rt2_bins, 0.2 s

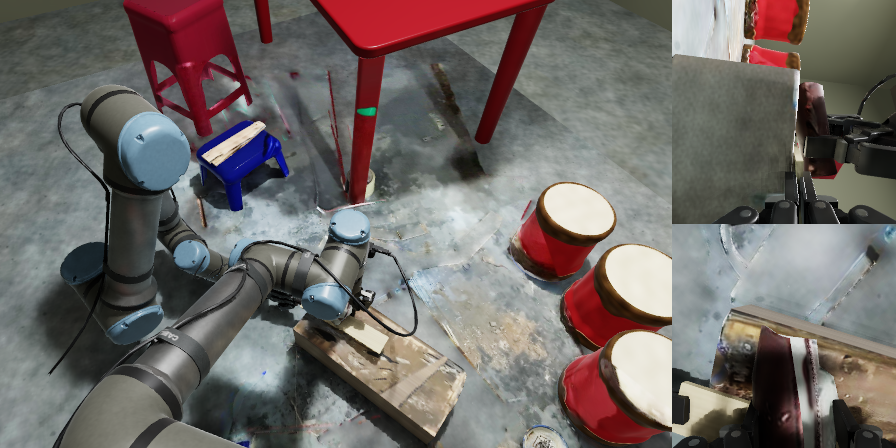R 481 -42 124, -2 -2 -100, 65 -76 0, 52. L 414 27 96, 59 -79 14, 2 19 98, 5. Camera 260 -400 1034, 29 51 -81, 87 -49 0

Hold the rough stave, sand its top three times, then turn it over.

0 135 122 128 128 128 128 219 128 128 128 128 128 128 254
